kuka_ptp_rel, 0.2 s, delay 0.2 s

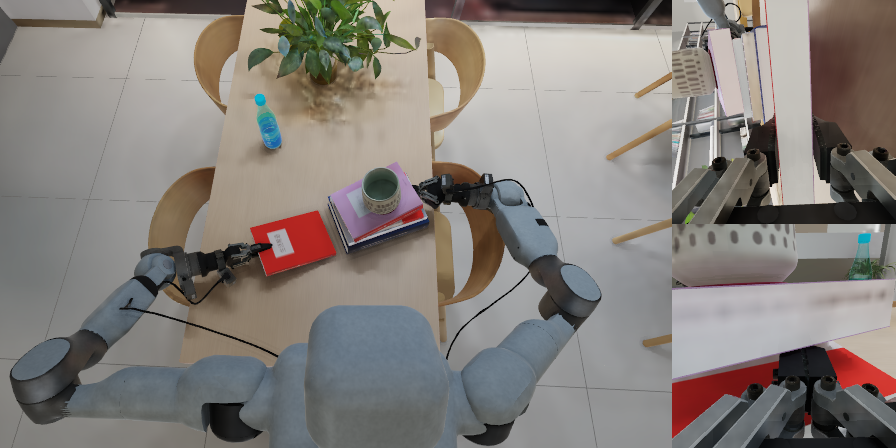R joints -6 45 -45 53 79 23 -80, 547 -119 107, 7 100 1, 100 -7 0, 0. L joints 31 -4 39 -94 55 -44 -43, 386 246 55, 36 -90 -25, -9 24 -97, 20. Camera 5 33 1141, 39 2 -92, 2 -100 -1

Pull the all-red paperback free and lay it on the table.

R: PTP_REL {A1 1.10, A2 -1.08, A3 -0.77, A4 1.38, A5 -2.02, A6 -1.36, A7 1.44}
L: PTP_REL {A1 -0.04, A2 0.12, A3 -0.02, A4 -0.15, A5 -0.04, A6 0.11, A7 0.65}
